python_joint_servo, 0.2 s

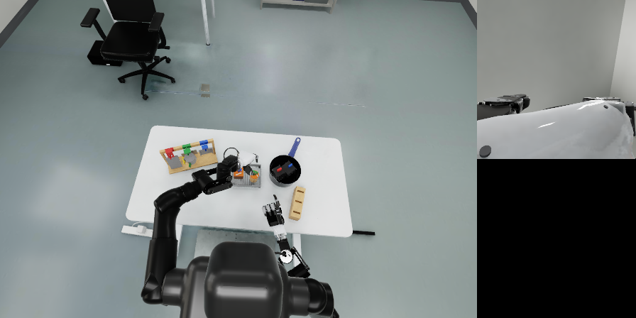R joints -16 -11 58 100 -6 13 21, 348 -153 161, 54 1 84, 84 2 -54, 59, tips -52 98 196, -53 188 183, -63 128 153, -84 130 144, -104 131 134. L joints -86 6 -6 -59 57 -16 27, 512 -54 136, -16 -64 -75, 96 -26 1, 60, tips 39 112 194, 40 194 190, 56 130 159, 76 134 150, 96 137 141. Camera 67 10 1147, 43 2 -90, 7 -100 2
right.servo_j([-0.280, -0.185, 1.004, 1.743, -0.109, 0.233, 0.359])
right.gripper.move(0.059)
right.move_thumb(-0.052, 0.098, 0.196)
right.move_index(-0.053, 0.188, 0.183)
right.move_middle(-0.063, 0.128, 0.153)
right.move_ring(-0.084, 0.130, 0.144)
right.move_little(-0.104, 0.131, 0.134)
left.servo_j([-1.502, 0.100, -0.099, -1.027, 1.003, -0.273, 0.468])
left.gripper.move(0.060)
left.move_thumb(0.039, 0.112, 0.194)
left.move_index(0.040, 0.194, 0.190)
left.move_middle(0.056, 0.130, 0.159)
left.move_ring(0.076, 0.134, 0.150)
left.move_little(0.096, 0.137, 0.141)

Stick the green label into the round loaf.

right.gripper.move(0.065)
right.move_index(-0.054, 0.188, 0.184)
left.servo_j([-1.511, 0.115, -0.105, -1.043, 0.996, -0.280, 0.475])
left.gripper.move(0.065)
left.move_index(0.041, 0.193, 0.191)
